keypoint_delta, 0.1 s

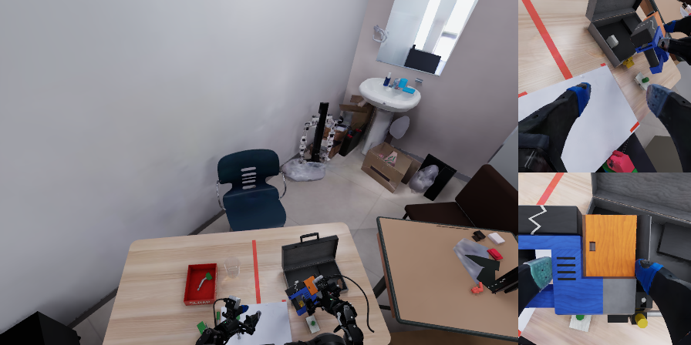R 212 1115 402, -39 69 61, 86 5 51, 83. L -33 1083 321, 66 45 60, 74 -49 -45, 61. Camera 1256, -1 71 70, 100 1 0

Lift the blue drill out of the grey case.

R503506475485464505437459511 L500500499503501499495504502
